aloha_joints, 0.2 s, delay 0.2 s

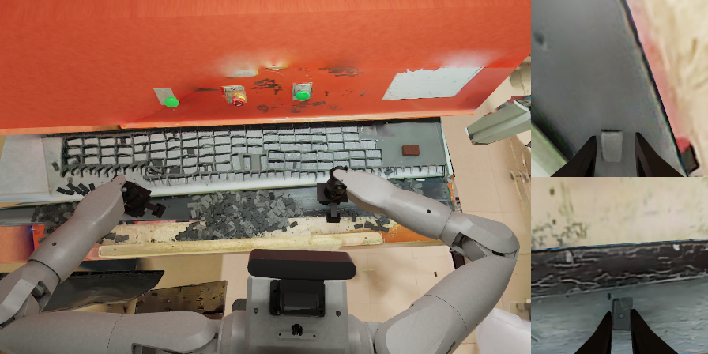R joints -64 -52 89 109 30 29 74, 476 -152 80, -1 1 -100, 0 100 1, 15. L joints 34 86 -62 -104 -11 -1 64, 426 507 77, 1 -1 -100, -94 35 -1, 30. Camera 45 56 1351, 38 1 -93, 3 -100 0
[0.601, 1.508, -1.081, -1.811, -0.190, -0.025, 1.109, 0.33, -1.115, -0.902, 1.561, 1.906, 0.520, 0.505, 1.297, 0.17]

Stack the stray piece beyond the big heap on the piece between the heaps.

[0.599, 1.506, -1.083, -1.809, -0.192, -0.025, 1.107, 0.26, -1.125, -0.907, 1.555, 1.918, 0.503, 0.504, 1.313, 0.34]
